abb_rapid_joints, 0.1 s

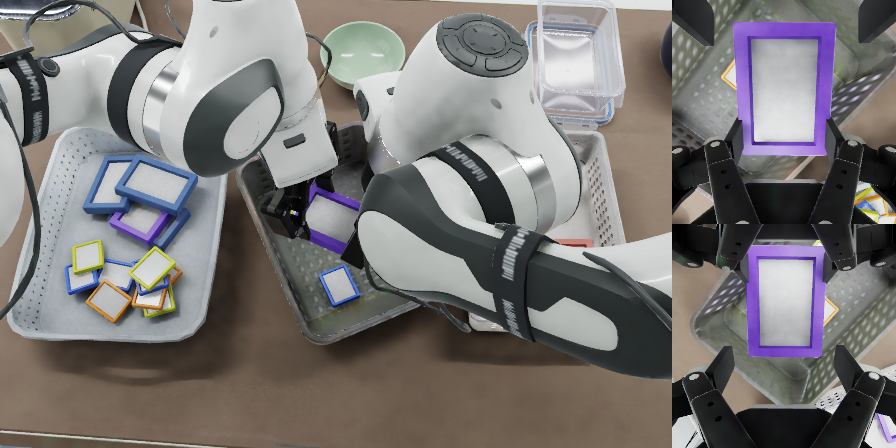R joints 22 -5 19 -128 12 134 -34, 394 -4 158, 8 22 -97, 94 -35 -1, 87. L joints -29 -2 -11 -124 -12 124 81, 421 62 138, -6 -16 -99, -93 36 0, 66. Camera 11 -2 858, 48 4 -88, 8 -100 -1
T_ROB_R: MoveAbsJ [22.3,-5.0,19.2,-127.9,11.9,134.4,-33.8], vmax, fine, tool0;
T_ROB_R: g_MoveTo 87.3;
T_ROB_L: MoveAbsJ [-28.8,-1.7,-10.9,-123.6,-12.1,124.0,81.3], vmax, fine, tool0;
T_ROB_L: g_MoveTo 65.7;

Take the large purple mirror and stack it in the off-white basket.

T_ROB_R: g_MoveTo 87.2;
T_ROB_L: MoveAbsJ [-28.8,-1.9,-10.9,-124.0,-12.0,124.3,81.3], vmax, fine, tool0;
T_ROB_L: g_MoveTo 50.0;
